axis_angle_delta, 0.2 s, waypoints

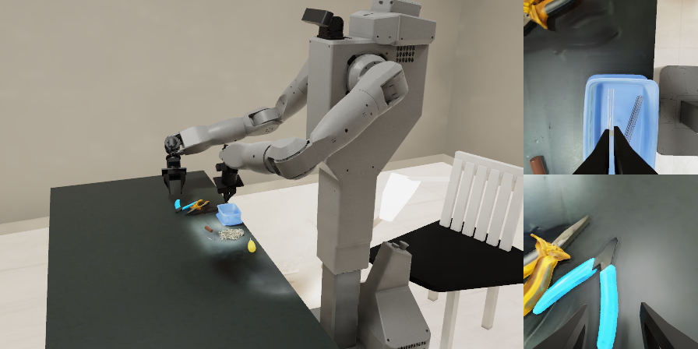R 599 -347 60, 11 70 -70, 99 -15 1, 42. L 442 -139 83, 2 -35 -94, -100 -3 -1, 4. Camera 959 1704 881, -32 -88 -34, -94 34 0

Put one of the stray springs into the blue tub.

right position: 0.0 0.0 0.0; rotation: 0.69 -0.12 -0.71 0.1; gripper: 4.1
left position: -1.3 -1.9 -2.4; rotation: -0.83 0.27 -0.49 1.9; gripper: 0.0
